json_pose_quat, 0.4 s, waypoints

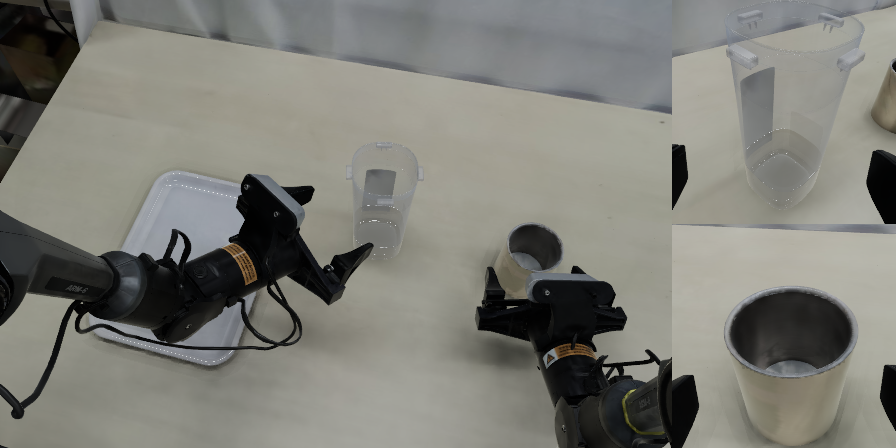R 394 -189 60, 88 25 -41, 27 -96 0, 100. L 367 61 120, 78 -50 -37, -54 -84 0, 100. Camera 14 -44 743, 49 14 -86, 27 -96 0
{"right": {"position": [0.394, -0.189, 0.060], "rotation": [0.074, -0.833, -0.116, -0.536], "gripper": 0.100}, "left": {"position": [0.367, 0.061, 0.120], "rotation": [0.160, 0.793, -0.232, 0.540], "gripper": 0.100}}

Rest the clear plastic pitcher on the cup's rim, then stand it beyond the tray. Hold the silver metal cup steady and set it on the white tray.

{"right": {"position": [0.420, -0.182, 0.044], "rotation": [0.072, -0.837, -0.114, -0.531]}, "left": {"position": [0.425, 0.021, 0.094], "rotation": [0.157, 0.793, -0.234, 0.540]}}
